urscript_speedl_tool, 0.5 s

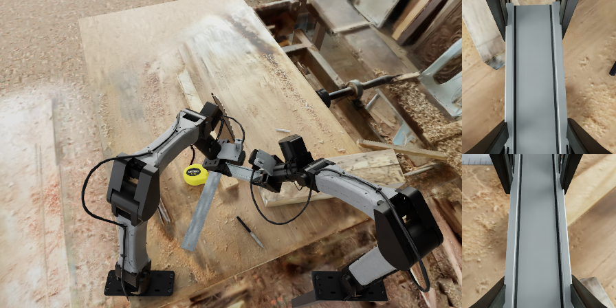R 79 798 412, -69 69 24, 30 -3 95, 40. L -3 786 437, 54 83 -16, -30 1 -95, 40. Camera 908, 0 85 53, 100 0 0

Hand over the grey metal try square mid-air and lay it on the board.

speedl(in_tool([0.014, 0.002, -0.014, -0.01, 0.05, 0.00]), a=5) # right
rq_move(255) # right
speedl(in_tool([0.001, -0.002, -0.013, -0.02, -0.01, 0.01]), a=5) # left
rq_move(72) # left
